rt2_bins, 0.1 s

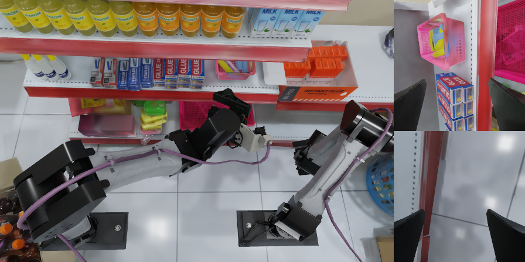R 256 -477 222, 25 -54 -80, -97 -14 -21, 80. L 320 -121 565, 71 -58 -41, -48 3 -87, 80. Camera 9 -3 1184, 35 -5 -94, -2 -100 4

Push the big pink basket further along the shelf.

1 128 128 128 128 128 128 20 128 128 128 128 128 128 20
